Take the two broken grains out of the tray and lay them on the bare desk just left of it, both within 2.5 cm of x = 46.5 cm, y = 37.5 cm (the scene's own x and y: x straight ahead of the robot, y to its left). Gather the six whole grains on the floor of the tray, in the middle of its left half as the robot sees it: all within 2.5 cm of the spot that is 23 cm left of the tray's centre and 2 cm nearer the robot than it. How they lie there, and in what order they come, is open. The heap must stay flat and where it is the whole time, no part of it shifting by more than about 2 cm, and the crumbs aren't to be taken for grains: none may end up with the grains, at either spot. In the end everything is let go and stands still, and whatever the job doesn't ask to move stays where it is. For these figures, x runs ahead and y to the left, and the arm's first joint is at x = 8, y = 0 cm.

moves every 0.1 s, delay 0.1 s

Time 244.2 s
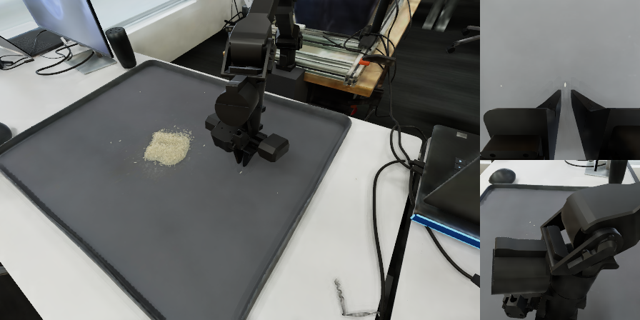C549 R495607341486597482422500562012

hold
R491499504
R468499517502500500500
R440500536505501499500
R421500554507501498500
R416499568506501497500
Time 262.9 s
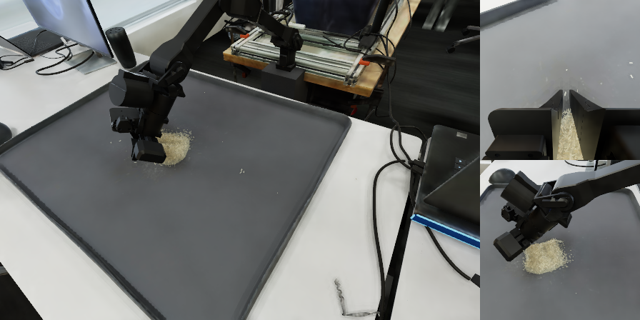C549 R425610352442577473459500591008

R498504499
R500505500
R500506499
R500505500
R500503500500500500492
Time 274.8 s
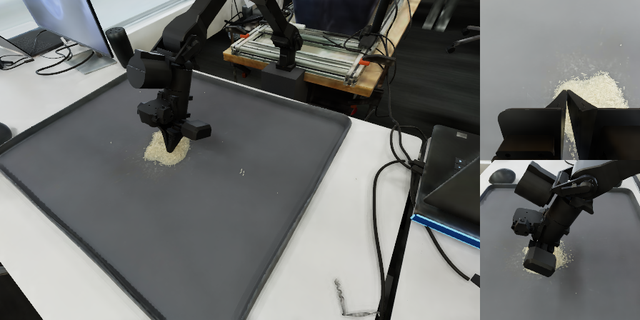C549 R457605350476588460413498548000

R602500483504463498500
R564501494502477499500
R526500499500491500500
R504499501
hold
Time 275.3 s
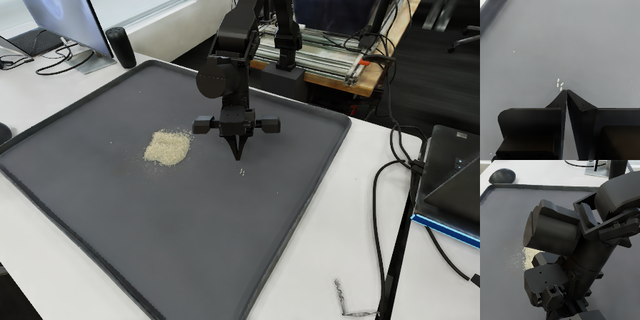C549 R493605343497590457400500506000

hold
hold
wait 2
R500505497
R500508494
R500509493
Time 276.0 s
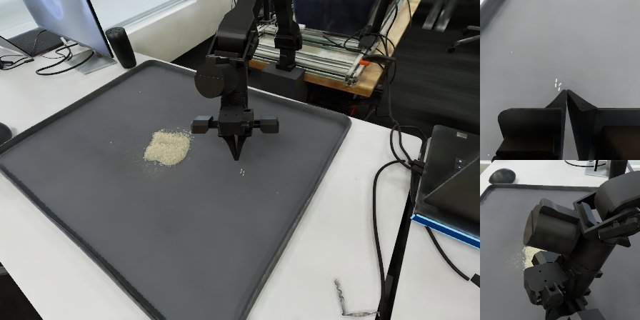C549 R492606343497590457400500506000

R499507494
R499508495
R500507495
R500507497
R501506499
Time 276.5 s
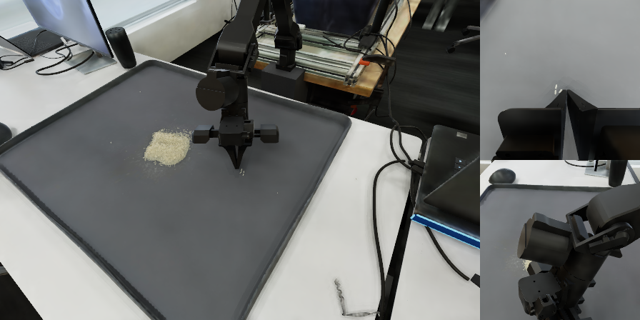C549 R492610341497590457400500506000

R500503500500500500516
R500502500501500499516
R500500499500500500514
hold
hold
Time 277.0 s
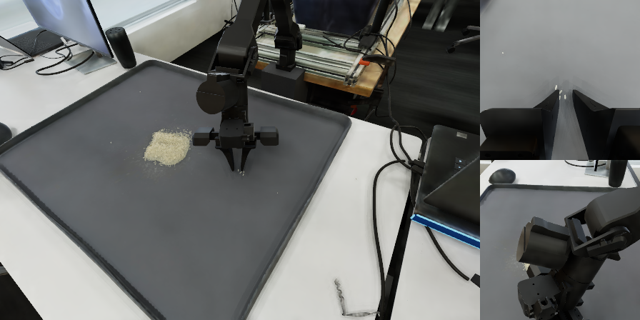C549 R492611340497590457400500506016

hold
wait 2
R501495504
R501491508
R501489510
R501491510
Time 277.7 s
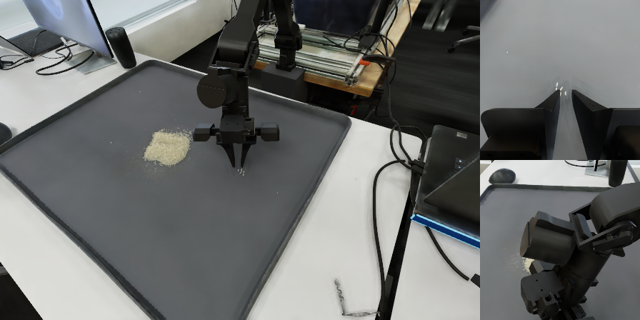C549 R492609342497590457400500506015

R501495505
R502499502
hold
hold
R490501500499501499500
R463500500497505499500
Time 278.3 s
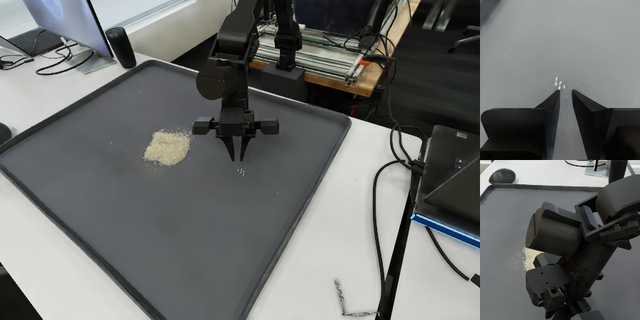C549 R492607344497590457400500507015

R427497503493510500500
R394496512490515501500
R375496526488517502500
R367496545487517503500
R372495559487517505500
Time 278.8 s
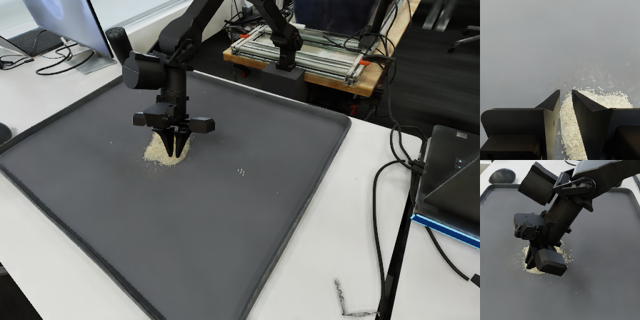C549 R440605354483581444405502532015

R390496567490515506500
R416497560492512506500
R450498540495507504500
R482499515498502502500
R498500501
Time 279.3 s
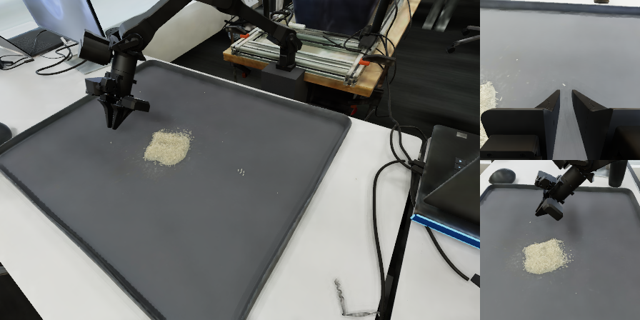C549 R404605378467572440412500548015

R502501498
hold
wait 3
R498502496
R496505494
R496508494
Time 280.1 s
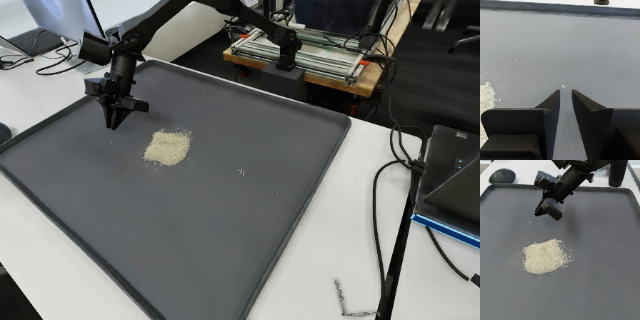C549 R403605377467572439412500547015

R498507494
R497506495
R498505495
R498505495
R498505495
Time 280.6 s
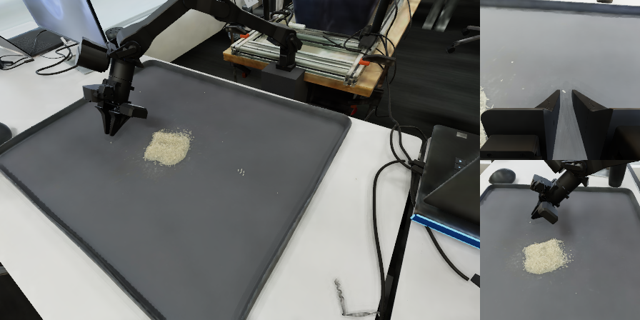C549 R402608374467572439412499547015

R498504497
R499505497
R498504498
R498504497
R499504496
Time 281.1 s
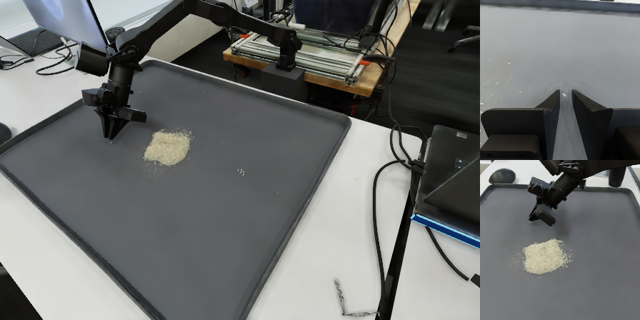C549 R401610372467572439412499547015

R498503498
R499503499
R500505500
R500506500
R500505500
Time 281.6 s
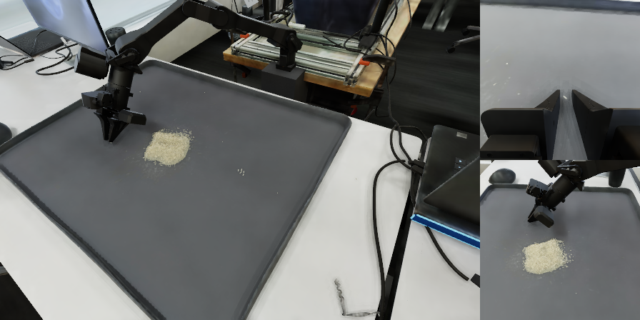C549 R401611371467572439412499547015

R501505499
R500505500
R500503499
R501503500
R501503500
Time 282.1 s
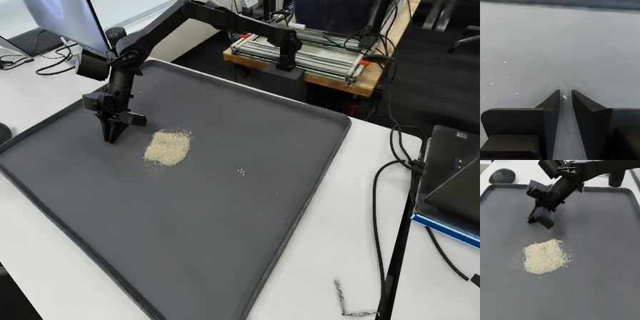C549 R401612371467572439412499547015

R500503501
R501503500
R500502501
R500503501
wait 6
R501500499500500500485
R500500499500500500485
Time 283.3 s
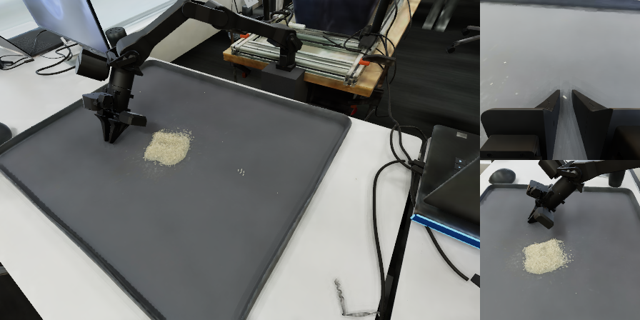C549 R401612371467572439412499547009

hold
hold
hold
hold
R503496503
R505491507
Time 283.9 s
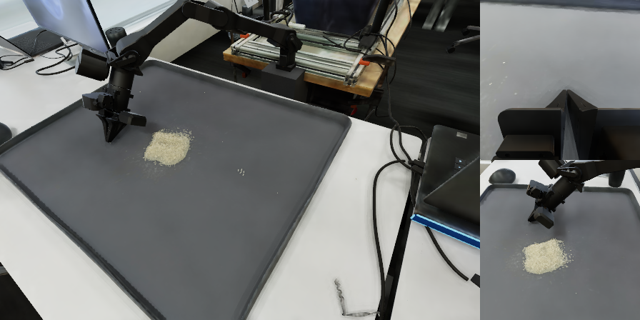C549 R401612372467572439412499547000

R505490510
R504487511
R503485510
R504484509
R502486506
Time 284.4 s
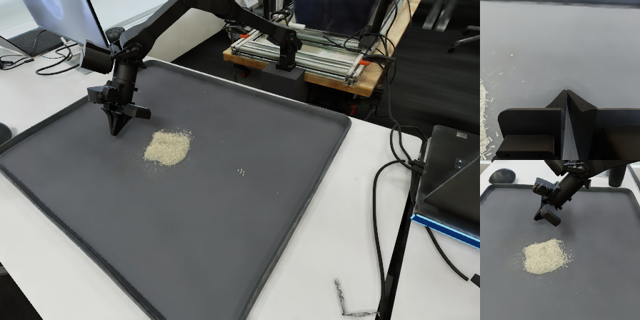C549 R404609376468573440412501548000

R500491503
R498493501
R499495499
R499494499
R499494499
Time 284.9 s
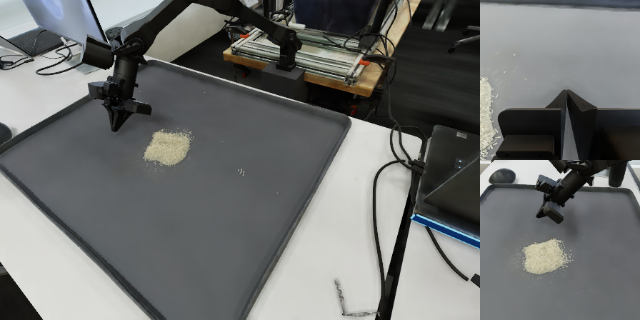C549 R404608378468573440412501548000

R499497499
R499498499
hold
hold
hold
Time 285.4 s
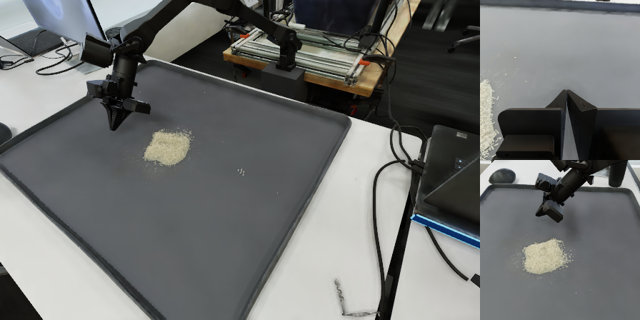C549 R404607377467572439412500548000

R507500494
R523499477501499498500
R548501457503497496500
R571499442504496496500
R592501438506495495500
R605501443506495496500
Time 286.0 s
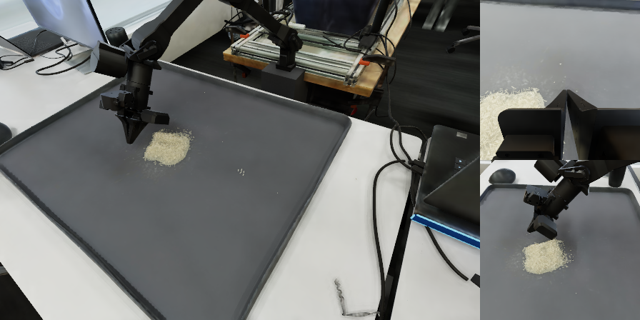C549 R426606360473577442410502543000

R613500452505494497500
R613502465505494498500
R605502478505495499500
R590501490504496500500
R567501498503497501500
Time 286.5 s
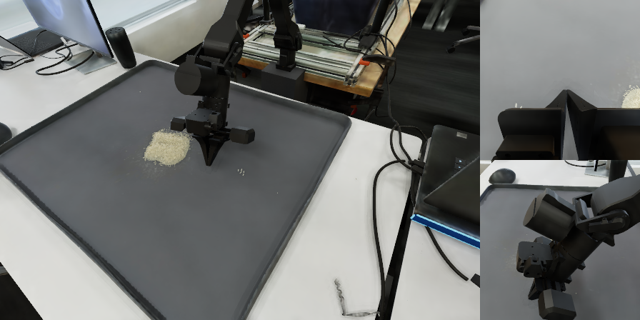C549 R480606341482583447406501534000

R539501501
R515500501
hold
hold
hold
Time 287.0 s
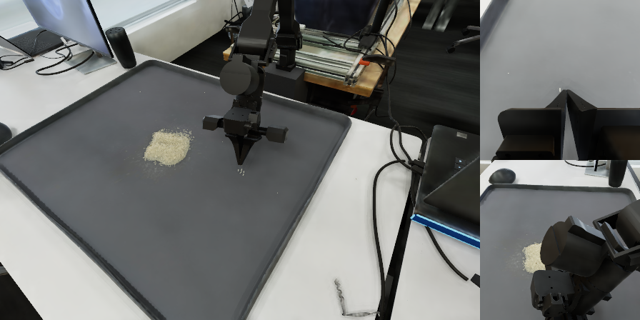C549 R494606341482584448405499532000

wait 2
R498504496
R497508492
R496509490
R497508491
R499505494
R499505498
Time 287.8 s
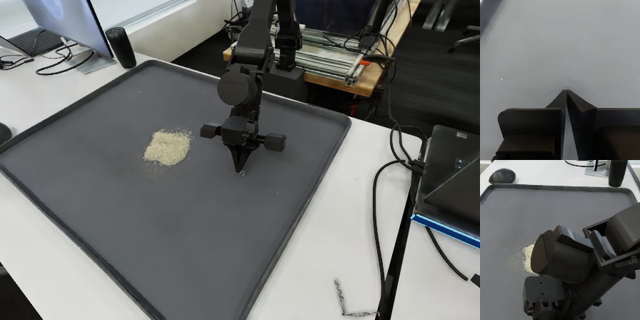C549 R493610337482584448405499532000

R499504499
R500504499500500500514
R500502500500500500514
R500500500500500500513
hold
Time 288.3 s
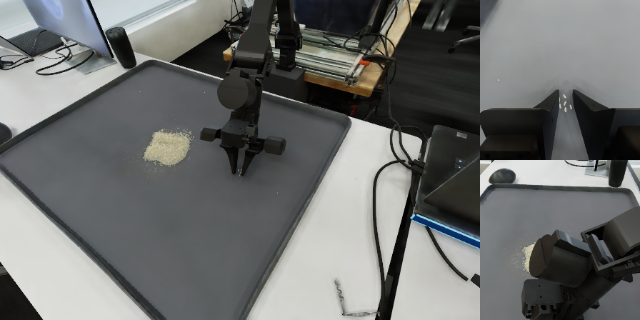C549 R492611337482584448405499532016

hold
hold
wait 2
R501495503
R502492507
R504488508
